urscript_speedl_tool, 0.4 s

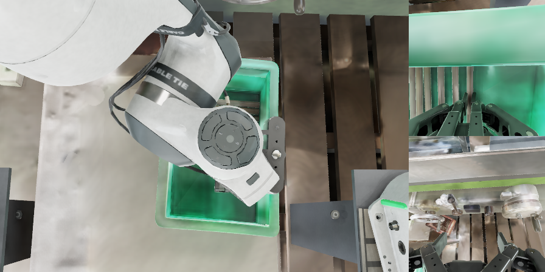R 486 342 345, -2 87 49, 100 4 -4, 89. L 77 784 101, 8 99 6, -5 7 -100, 11. Camera 809, 5 98 18, 100 -5 0

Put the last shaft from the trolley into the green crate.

speedl(in_tool([0.000, 0.000, 0.000, 0.00, 0.00, 0.00]), a=5) # right
rq_move(0) # right
speedl(in_tool([-0.005, -0.001, 0.001, 0.01, 0.01, 0.00]), a=5) # left
rq_move(183) # left
